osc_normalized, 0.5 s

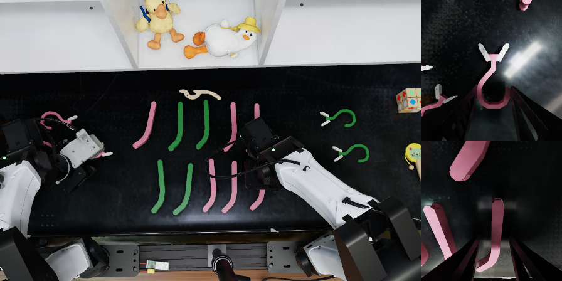R 183 -150 17, -2 0 -100, -2 -100 0, 41. L 227 283 30, 23 -25 -94, -75 -66 -1, 46. Camera 67 -9 891, 24 -2 -97, -2 -100 1

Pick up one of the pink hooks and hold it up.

[0.000, 0.000, 0.000, 0.000, 0.000, 0.000, 0.12, -0.001, 0.000, -0.053, 0.001, -0.002, -0.004, 0.99]
